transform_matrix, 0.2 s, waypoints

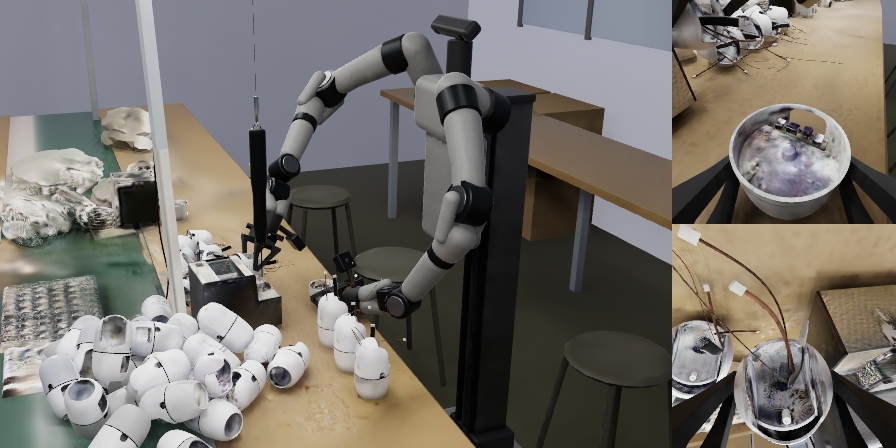R 489 -68 95, 48 22 -85, -12 98 18, 67. L 335 23 27, 40 -89 -23, -91 -41 0, 68. Camera 930 1692 857, -33 -88 -34, -94 35 0
right matrix: -0.872 -0.120 0.475 0.489 -0.016 0.976 0.218 -0.068 -0.490 0.183 -0.852 0.095; gripper: 0.067
left matrix: 0.100 -0.910 0.403 0.335 -0.210 -0.415 -0.885 0.023 0.973 0.004 -0.233 0.027; gripper: 0.068

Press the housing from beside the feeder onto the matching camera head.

right matrix: -0.884 -0.098 0.457 0.485 -0.002 0.978 0.207 -0.073 -0.467 0.182 -0.865 0.106; gripper: 0.057
left matrix: 0.100 -0.910 0.403 0.335 -0.210 -0.416 -0.885 0.023 0.973 0.004 -0.233 0.027; gripper: 0.060
